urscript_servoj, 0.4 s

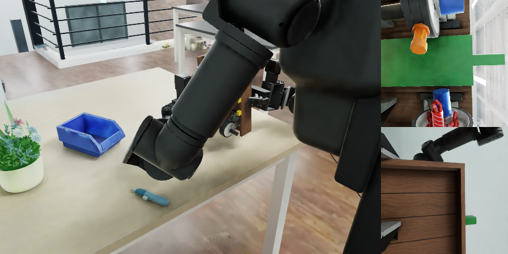R joints -3 -37 36 -91 -43 -27 63, 304 -46 171, 0 98 21, 100 0 0, 84. L joints -20 31 -51 -82 39 -23 -54, 360 -37 159, 0 -99 13, -100 0 0, 96. Camera -322 627 551, 69 -54 -47, -62 -79 0
servoj([-0.0468, -0.6488, 0.6319, -1.5940, -0.7434, -0.4734, 1.1071]) # right
rq_move(54) # right
servoj([-0.3428, 0.5337, -0.8817, -1.4287, 0.6830, -0.4099, -0.9426]) # left
rq_move(26) # left

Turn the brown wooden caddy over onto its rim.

servoj([-0.0474, -0.6488, 0.6314, -1.5954, -0.7442, -0.4738, 1.1073]) # right
rq_move(88) # right
servoj([-0.3477, 0.5253, -0.8849, -1.4301, 0.6788, -0.4048, -0.9372]) # left
rq_move(33) # left
